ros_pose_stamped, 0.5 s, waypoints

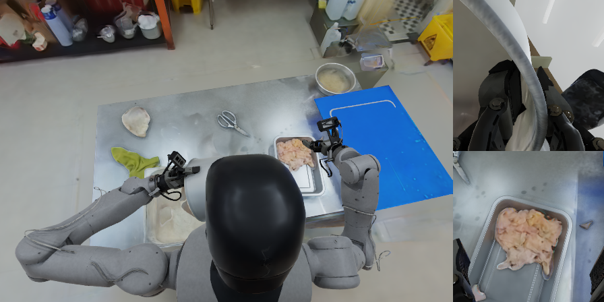R 455 -344 250, 79 22 -57, 27 -96 0, 121. L 298 123 340, 16 -93 33, 25 36 90, 8. Camera 11 32 1120, 42 -1 -91, -4 -100 -1
right_pose: {position: {x: 0.4550, y: -0.3445, z: 0.2497}, orientation: {x: -0.877, y: -0.119, z: -0.461, w: 0.063}}
right_gripper: {position: 0.1206}
left_pose: {position: {x: 0.2981, y: 0.1232, z: 0.3403}, orientation: {x: 0.563, y: 0.139, z: -0.056, w: 0.813}}
left_gripper: {position: 0.0076}

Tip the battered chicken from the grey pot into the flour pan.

left_pose: {position: {x: 0.3083, y: 0.1065, z: 0.3804}, orientation: {x: 0.401, y: 0.131, z: -0.084, w: 0.903}}
left_gripper: {position: 0.0000}
